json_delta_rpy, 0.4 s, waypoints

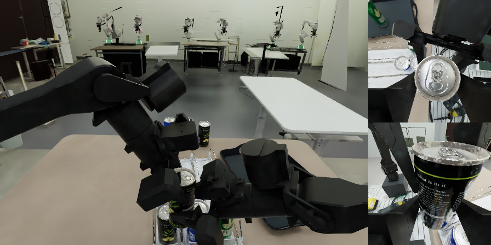R 197 12 211, 23 90 -37, 97 -25 -1, 48. L 203 10 258, -1 -52 -86, -100 -3 3, 48. Camera -91 12 552, 88 -1 -47, 0 -100 2

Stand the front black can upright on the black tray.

{"right": {"position": {"x": 0.0, "y": 0.1, "z": 0.0}, "rotation": {"roll": -0.2, "pitch": 0.0, "yaw": -0.1}, "grip": 0.06}, "left": {"position": {"x": 0.1, "y": 0.0, "z": 0.0}, "grip": 0.08}}
